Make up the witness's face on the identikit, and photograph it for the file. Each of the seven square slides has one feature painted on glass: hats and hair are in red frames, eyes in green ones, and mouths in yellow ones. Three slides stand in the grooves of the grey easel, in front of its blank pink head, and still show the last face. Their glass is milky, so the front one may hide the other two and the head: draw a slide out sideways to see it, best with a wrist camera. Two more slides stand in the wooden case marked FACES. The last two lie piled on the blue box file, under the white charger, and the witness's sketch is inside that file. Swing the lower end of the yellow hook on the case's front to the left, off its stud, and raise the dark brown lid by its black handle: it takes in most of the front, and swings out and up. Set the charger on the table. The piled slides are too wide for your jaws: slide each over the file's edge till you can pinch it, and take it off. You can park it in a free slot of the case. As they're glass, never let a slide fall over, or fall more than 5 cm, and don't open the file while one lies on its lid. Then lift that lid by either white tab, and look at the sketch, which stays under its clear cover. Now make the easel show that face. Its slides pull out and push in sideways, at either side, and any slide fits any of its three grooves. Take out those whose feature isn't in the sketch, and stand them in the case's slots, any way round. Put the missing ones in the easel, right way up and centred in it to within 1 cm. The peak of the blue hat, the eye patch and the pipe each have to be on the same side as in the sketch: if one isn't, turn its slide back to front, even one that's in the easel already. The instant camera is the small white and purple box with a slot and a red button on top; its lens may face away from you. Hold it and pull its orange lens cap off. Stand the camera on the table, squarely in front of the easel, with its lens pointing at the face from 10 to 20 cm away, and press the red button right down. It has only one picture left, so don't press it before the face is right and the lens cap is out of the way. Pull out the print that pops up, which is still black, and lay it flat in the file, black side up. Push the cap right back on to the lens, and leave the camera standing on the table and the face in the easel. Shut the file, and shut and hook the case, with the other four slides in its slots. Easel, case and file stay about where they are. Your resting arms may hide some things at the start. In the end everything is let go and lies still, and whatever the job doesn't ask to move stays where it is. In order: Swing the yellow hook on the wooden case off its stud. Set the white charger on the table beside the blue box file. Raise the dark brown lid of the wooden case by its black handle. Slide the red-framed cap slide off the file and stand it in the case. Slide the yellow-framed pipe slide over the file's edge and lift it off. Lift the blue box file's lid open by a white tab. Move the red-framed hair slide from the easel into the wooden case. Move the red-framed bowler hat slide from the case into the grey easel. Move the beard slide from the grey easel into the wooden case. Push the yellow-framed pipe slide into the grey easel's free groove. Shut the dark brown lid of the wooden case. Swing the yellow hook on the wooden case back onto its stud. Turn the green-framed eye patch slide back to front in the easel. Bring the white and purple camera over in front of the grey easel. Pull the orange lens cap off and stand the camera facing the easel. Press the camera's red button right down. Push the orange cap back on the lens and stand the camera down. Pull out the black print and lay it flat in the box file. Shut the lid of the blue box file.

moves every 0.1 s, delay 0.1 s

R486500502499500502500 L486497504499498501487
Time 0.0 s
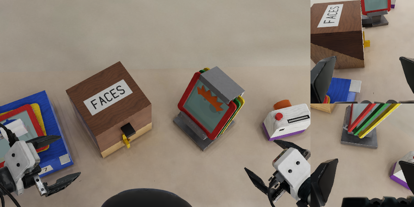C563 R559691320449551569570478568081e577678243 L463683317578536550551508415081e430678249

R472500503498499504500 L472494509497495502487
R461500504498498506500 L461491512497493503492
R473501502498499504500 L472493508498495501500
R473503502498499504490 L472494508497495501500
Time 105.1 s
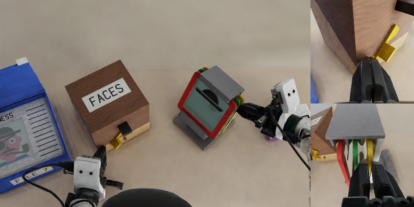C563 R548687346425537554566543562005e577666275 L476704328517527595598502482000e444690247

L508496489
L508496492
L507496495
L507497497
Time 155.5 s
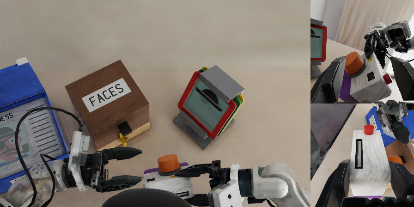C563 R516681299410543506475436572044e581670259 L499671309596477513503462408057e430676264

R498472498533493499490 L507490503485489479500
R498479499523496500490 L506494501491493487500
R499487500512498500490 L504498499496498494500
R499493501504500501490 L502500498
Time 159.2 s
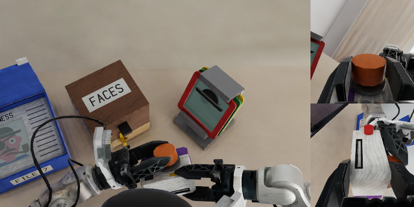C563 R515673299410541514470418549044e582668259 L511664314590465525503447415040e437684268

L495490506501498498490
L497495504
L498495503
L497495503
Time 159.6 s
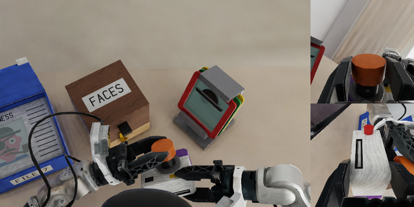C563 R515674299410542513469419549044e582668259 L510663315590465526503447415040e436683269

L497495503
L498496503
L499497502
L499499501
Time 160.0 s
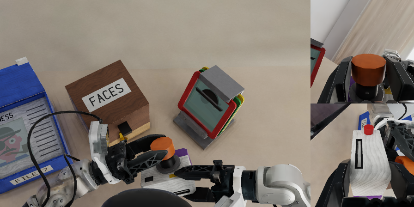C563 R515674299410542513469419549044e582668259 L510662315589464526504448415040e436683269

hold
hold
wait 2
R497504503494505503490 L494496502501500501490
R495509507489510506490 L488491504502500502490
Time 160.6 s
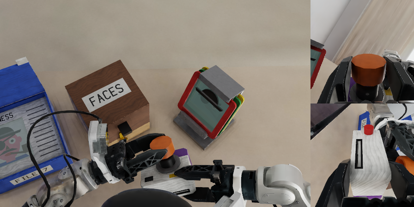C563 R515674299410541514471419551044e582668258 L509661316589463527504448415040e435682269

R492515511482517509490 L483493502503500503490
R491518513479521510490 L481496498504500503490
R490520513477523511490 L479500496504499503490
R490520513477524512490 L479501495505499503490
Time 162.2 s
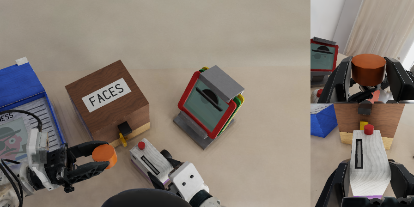C563 R506700316436536568573501569044e565691250 L484661310594473522512465407040e425668256

R492502499502498501490 L498502502
R494500497502497500490 L498502502
R495500496 L499501501
R495500495
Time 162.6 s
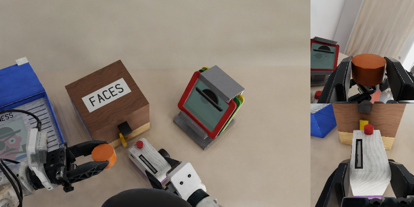C563 R505700317435534568573500569044e564691250 L484661311594474522513465407040e425667256

R496500496500498500519
R496500495500498500519
R496500496500498500516
R498500497
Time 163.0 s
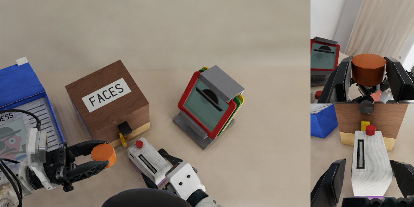C563 R504700317434533568572499570061e564691250 L484661311594474523513466407040e425667256

R499500498
hold
hold
R500491500
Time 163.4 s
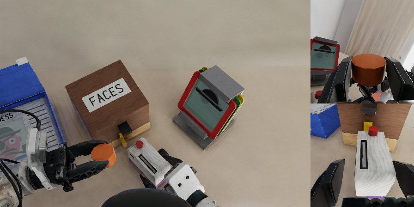C563 R503700316434533567571499570062e564691251 L484661311594474523513466407040e425667256

R500481500
R497474504
R494473507
R492483509498494499480
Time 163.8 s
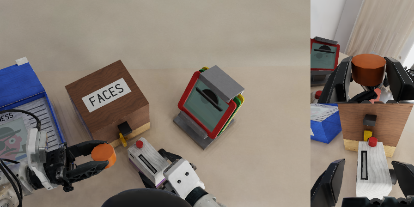C563 R502692317433532567571499571062e563691256 L484661311594474523513466407040e425667256

R493493510497488497480
R494500511496484496468
R494501512496483496478e509482532
R493502513496483496468e508481530
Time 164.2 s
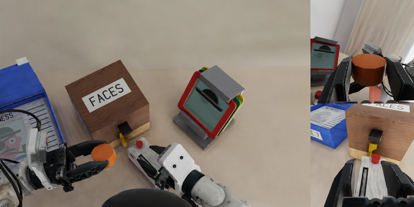C563 R499690320424537553557498582023e563688267 L484661311594474523513466407040e425667256

R492502513496483497477
R491504512496483497491
R493505513497483497500
R497504510498490498500
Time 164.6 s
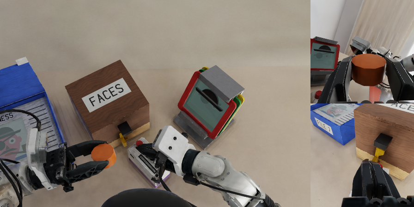C563 R494691323415542533536500593000e565683275 L484661311594474523513466407040e425667256

R502502508499497499500
R503498505
R503496505
R503496506
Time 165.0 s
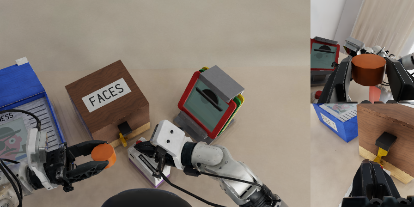C563 R494692324415544528533502595000e564681278 L484661311594474523513466407040e425667256

R502496506
R502495505
R501496504
R501497502
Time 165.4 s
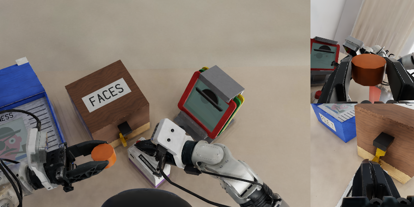C563 R495692325415544529533501594000e564681278 L484661311594474523513466407040e425667256

R500498501
R500499501
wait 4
R503502502500502500500
R506504505500504499500
R505503505500503499500
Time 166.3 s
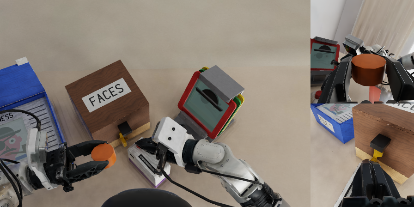C563 R496691326415543531535501594000e564681278 L484661311594474523513466407040e425667256

R503502503
R502508501
R502513500
R501518500
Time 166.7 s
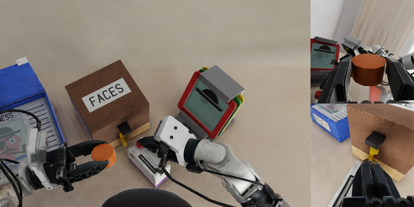C563 R497693327416543533537500593000e564682278 L484661311594474523513466407040e425667256

R499519498
R498514498
R500513497
R500509497
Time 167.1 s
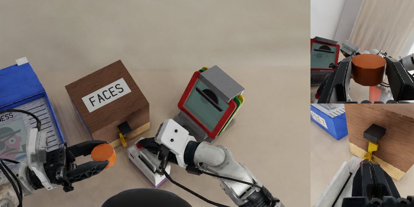C563 R496695328416542534537499593000e564683276 L484661311594474523513466407040e425667256

R500509496497500499500
R500509496497500499500
R501509496497500499500
R501509496497500498500
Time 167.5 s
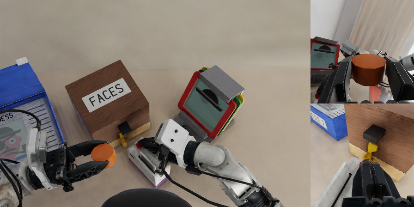C563 R496695328415541534537499593000e564683276 L484661311594474523513466407040e425667256

R501497496497499498500
R500485497
R500486496
R501488499
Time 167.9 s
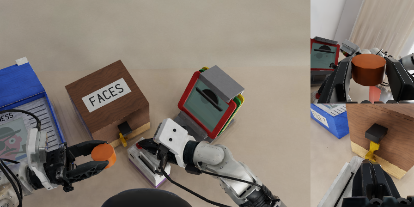C563 R496695326417545531536502593000e564682277 L484661311594474523513466407040e425667256

R501491502
R500491503503501502500
R500491503503501502500
R500491503503501502500
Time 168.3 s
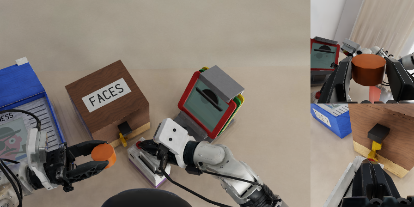C563 R497695326417546531536502593000e564682277 L484661311594474523513466407040e425667256

R500491503503500502500
R499493502
R499495501
R499497501
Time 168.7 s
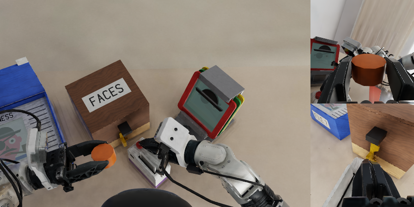C563 R497693327416544532537501593000e565681277 L484661311594474523513466407040e425667256

R499498501
hold
hold
hold
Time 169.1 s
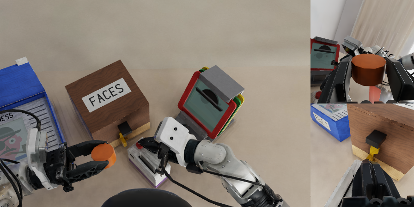C563 R497692327416544533536500593000e566682275 L484661311594474523513466407040e425667256

hold
R512500493500505501500
R523500485500510502500
R528499478501514503500
R526497477502515503500
R520497477503516504500
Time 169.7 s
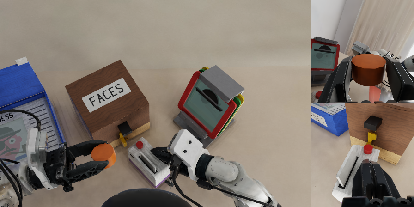C563 R505694320421542545550502586000e569684265 L484661311594474523513466407040e425667256

R515499478504518504500
R509500479504519504500
R506499480505519503500
R502499486503511502540
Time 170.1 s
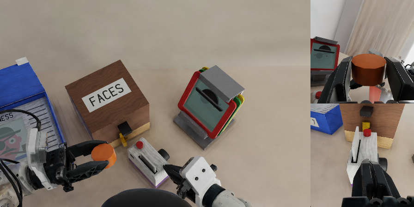C563 R511695313433537564570502572000e571686251 L484661311594474523513466407040e425667256

R498499491502504501540e501498490
R497499496501500500540
R497502495499499500535
R497502494498499501522
